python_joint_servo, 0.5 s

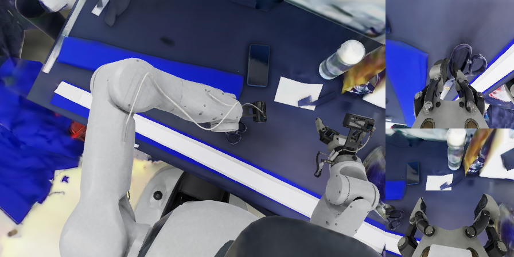R joints -89 -79 93 -126 -76 -3 64, 457 -246 187, 80 12 -58, 14 -99 -1, 121. L joints 168 74 -136 -96 -8 9 -31, 362 45 41, 10 -22 -97, -90 -43 0, 7. Camera 217 140 1033, 7 3 -100, 37 -93 0
right.servo_j([-1.550, -1.378, 1.627, -2.200, -1.327, -0.056, 1.113])
right.gripper.move(0.121)
left.servo_j([2.936, 1.286, -2.377, -1.668, -0.135, 0.160, -0.532])
left.gripper.move(0.007)

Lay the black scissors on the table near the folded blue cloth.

left.servo_j([2.963, 1.446, -2.320, -1.534, -0.238, 0.145, -0.466])
left.gripper.move(0.000)
